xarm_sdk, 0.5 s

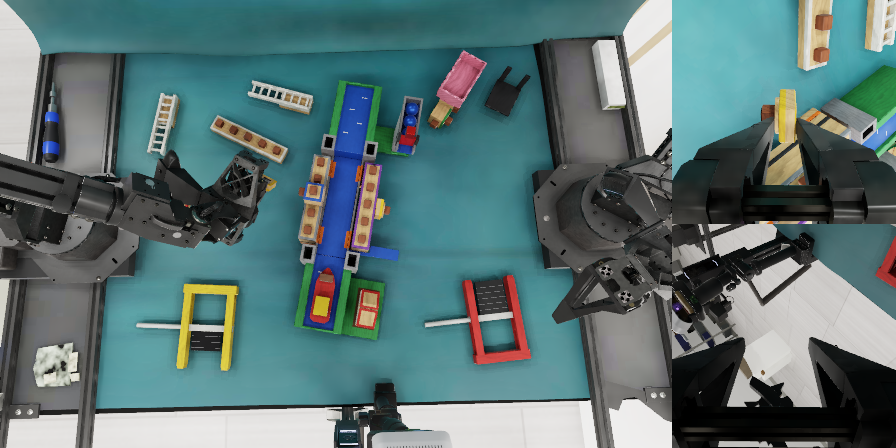R -167 -284 261, -43 68 -60, 6 -64 -77, 49. L 57 137 80, 51 -28 -81, 71 -39 59, 15. Camera -164 7 800, 21 0 -98, -2 -100 0
right.set_servo_cartesian([-166.6, -284.2, 260.9, -127.9, 13.6, 22.0])
right.set_gripper_position(647)
left.set_servo_cartesian([57.1, 137.4, 79.6, 144.2, 0.0, 60.9])
left.set_gripper_position(194)

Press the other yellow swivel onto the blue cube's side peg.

right.set_servo_cartesian([-166.5, -284.1, 261.0, -127.9, 13.6, 22.0])
right.set_gripper_position(650)
left.set_servo_cartesian([48.9, 165.3, 51.3, 145.0, 0.7, 48.1])
left.set_gripper_position(0)
